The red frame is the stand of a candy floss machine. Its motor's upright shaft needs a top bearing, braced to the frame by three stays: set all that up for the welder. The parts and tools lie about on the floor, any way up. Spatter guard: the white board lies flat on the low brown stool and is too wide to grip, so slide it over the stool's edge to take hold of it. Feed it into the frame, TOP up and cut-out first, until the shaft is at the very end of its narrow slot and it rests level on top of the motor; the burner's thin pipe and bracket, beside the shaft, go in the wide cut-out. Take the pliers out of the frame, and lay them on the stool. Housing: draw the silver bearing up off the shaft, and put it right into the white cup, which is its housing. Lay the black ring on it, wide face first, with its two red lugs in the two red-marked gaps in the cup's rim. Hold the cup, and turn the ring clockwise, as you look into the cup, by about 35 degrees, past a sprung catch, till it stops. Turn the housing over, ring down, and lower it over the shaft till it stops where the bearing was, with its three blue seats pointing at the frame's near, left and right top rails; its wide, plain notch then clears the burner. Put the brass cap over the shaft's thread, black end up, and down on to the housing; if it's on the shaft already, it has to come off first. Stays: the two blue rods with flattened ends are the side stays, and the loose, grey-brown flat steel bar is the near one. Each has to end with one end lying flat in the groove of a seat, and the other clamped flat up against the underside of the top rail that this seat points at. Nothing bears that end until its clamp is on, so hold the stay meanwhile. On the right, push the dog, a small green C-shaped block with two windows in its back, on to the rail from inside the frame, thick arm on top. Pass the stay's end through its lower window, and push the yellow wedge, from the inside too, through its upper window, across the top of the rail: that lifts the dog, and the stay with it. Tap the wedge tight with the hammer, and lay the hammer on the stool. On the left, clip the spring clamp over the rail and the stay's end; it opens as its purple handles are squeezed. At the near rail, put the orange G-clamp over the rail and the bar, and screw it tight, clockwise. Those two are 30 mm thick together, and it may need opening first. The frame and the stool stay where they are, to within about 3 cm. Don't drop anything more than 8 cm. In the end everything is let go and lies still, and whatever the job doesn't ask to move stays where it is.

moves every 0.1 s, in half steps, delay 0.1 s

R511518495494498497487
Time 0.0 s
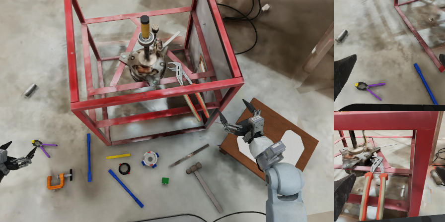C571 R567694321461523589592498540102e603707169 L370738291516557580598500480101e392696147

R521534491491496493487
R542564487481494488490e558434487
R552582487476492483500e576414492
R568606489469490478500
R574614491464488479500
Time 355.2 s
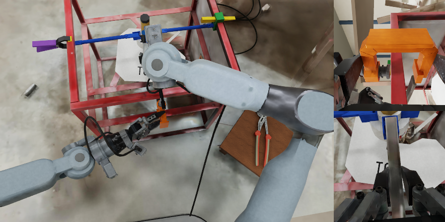C571 R495685362489581558598500519017e588623285 L509682303586500550500600500082e368647229

R499504504494500499490
R498504502494500499490
R499504504494500499490
R500504502494500499490
R500502502494502499490
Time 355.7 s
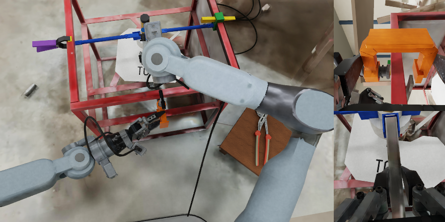C571 R495686362489583554598500519017e587623286 L509682303586500550500600500082e368647229

R500504502494502499490
R500504502494500499490
hold
hold
hold
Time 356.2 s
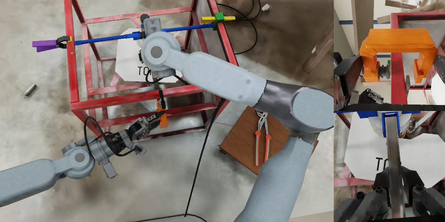C571 R495686363490585551598501519017e586623286 L509682303586500550500600500082e368647229

hold
hold
hold
R502502500
R504502501
R504502501
R502504500
R502504500
R502504500
R502504500
R502504500
R502504500
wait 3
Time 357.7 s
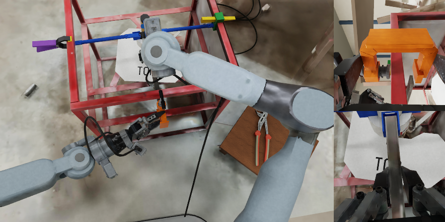C571 R495686363490586550598501519017e585623287 L509682303586500550500600500082e368647229

hold
hold
hold
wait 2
L501502506
L500504512500498500490
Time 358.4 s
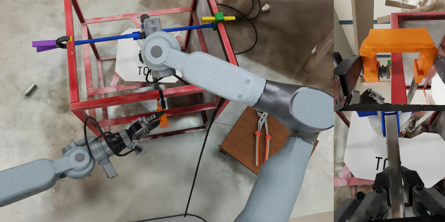C571 R495687363490586550598501519017e586623287 L509682303586500550500600500082e369647229

L498504512
L498502512
L498502514
L498502512500498500490
L496502512
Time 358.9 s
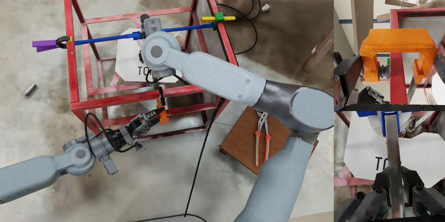C571 R495687363490586550598501519017e586623287 L509682307586500551500600500082e369647231

L498500512
L498500512
L497498510
L494494511
L494492513
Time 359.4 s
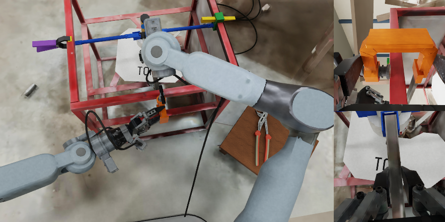C571 R495687363490586550598501519017e586623287 L509682308586500551501600499082e370647231

L500500500500500500490
hold
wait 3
L501500496
L499500490
L500500488
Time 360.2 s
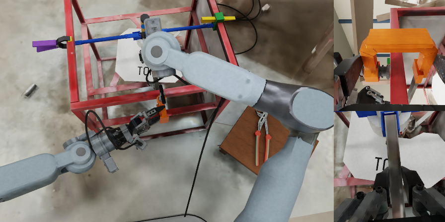C571 R495687363490586550598501519017e586623287 L509682308586500551500600500082e370647231

L502502484500498500490
L504502482
L504502482
L503500490
L503502494
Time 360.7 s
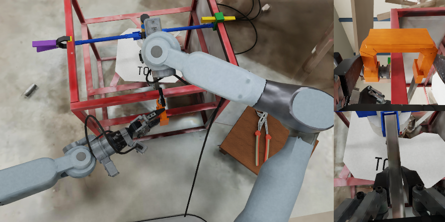C571 R495687363490586550598501519017e586623287 L509682305585499552500600500082e369647230

L503502494
L503502494
L503502494
L503502494
L501502496
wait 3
L499504504
L501508508
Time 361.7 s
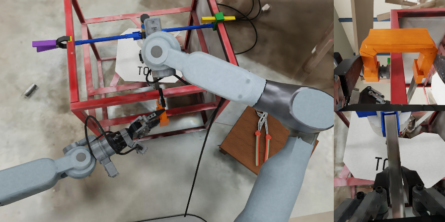C571 R495687363490586550598501519017e586623287 L509682305585500552501600500082e369647230

L501506510
L498502512
L498500516
L498498518
L498496516
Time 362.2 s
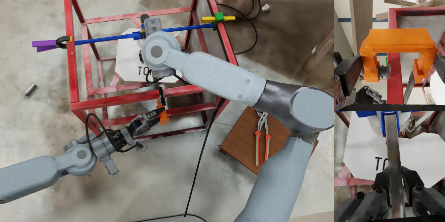C571 R495687363490586550598501519017e586623287 L509683307585500552500600500082e369647231

L496494514
L496490512
L496486512
L496486518
L495488524
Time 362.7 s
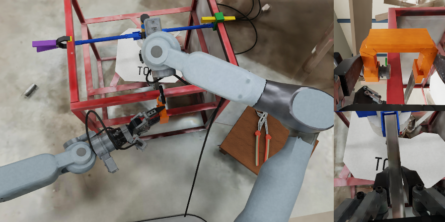C571 R495687363490586550598501519017e586623287 L509683308586501551500600498082e370647232

L500500500500500500490
L500500500
hold
L499498504
L499498504
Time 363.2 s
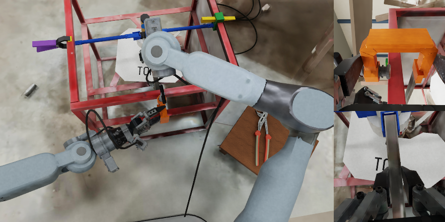C571 R495687363490586550598501519017e586623287 L510683308586501551500600498082e370647232

L498498498
L499498492
L499498490
L502500486502500500490
L500500484504498501490
L500500486
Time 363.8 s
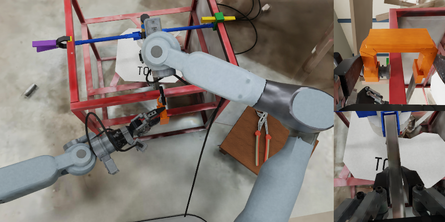C571 R495687363490586550598501519017e586623287 L510682306585500552500600500082e369647231

L501502490
hold
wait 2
L500502502
L499506508
L499506510
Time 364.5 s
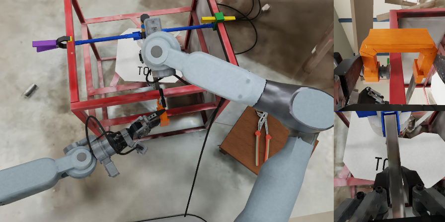C571 R495687363490586550598501519017e586623287 L510683305585500552500600500082e369647231

L498504512
L498500514
L498500514
L498496514
L498492512
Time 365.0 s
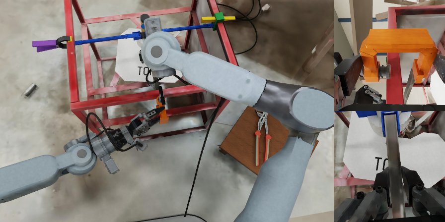C571 R495687363490586550598501519017e586623287 L509683307585500552500600500082e370647232

L496490512
L496488512
L496490518
L493490521
L500500500500500500490
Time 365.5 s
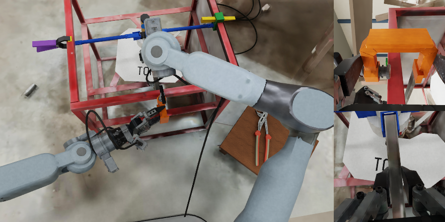C571 R496687363490586551598500519017e586623287 L510683308586500551500600499082e370647232

L500500500
hold
hold
hold
L498500498
L499500490
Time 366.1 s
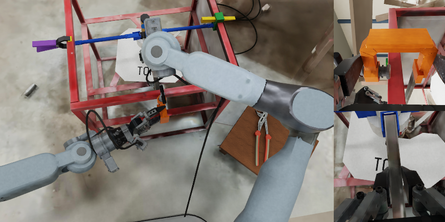C571 R496687363490586551598500519017e586623287 L510683308586500551500600499082e370647232

L499500490
L502502486502500500490
L502502484
L502502484
L501502490
